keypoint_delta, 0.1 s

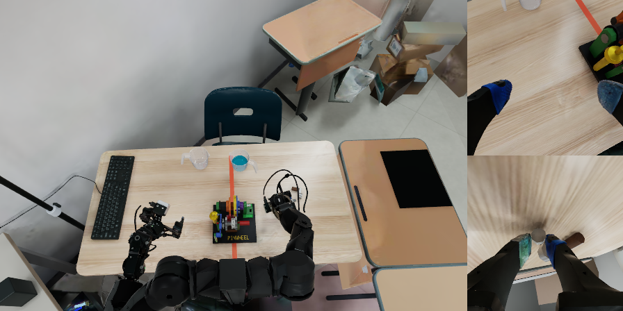R 240 1228 460, 41 85 33, -30 -22 93, 15. L -254 1044 344, 29 67 68, 92 1 -40, 91. Camera 1242, -1 87 50, 100 2 0

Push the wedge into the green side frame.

R499477500494498514502505486 L500500500504500498496500502
